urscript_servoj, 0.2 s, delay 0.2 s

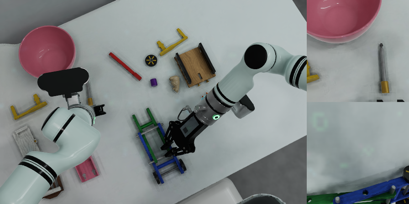R joints 31 100 -129 -53 106 63 93, 239 -41 52, -17 72 -68, -97 1 25, 14. L joints -58 -104 142 61 132 55 -226, 421 87 47, 31 -8 -95, -29 -96 -1, 21. Camera 171 35 949, 21 -11 -97, -47 -88 0
servoj([0.5472, 1.7521, -2.2480, -0.9331, 1.8519, 1.0940, 1.6198]) # right
rq_move(199) # right
servoj([-1.0082, -1.8183, 2.4860, 1.0699, 2.2988, 0.9653, -3.9469]) # left
rq_move(167) # left

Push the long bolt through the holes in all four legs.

rq_move(200) # right
servoj([-1.0551, -1.8981, 2.4650, 0.8500, 2.2377, 0.8765, -3.8337]) # left
rq_move(187) # left
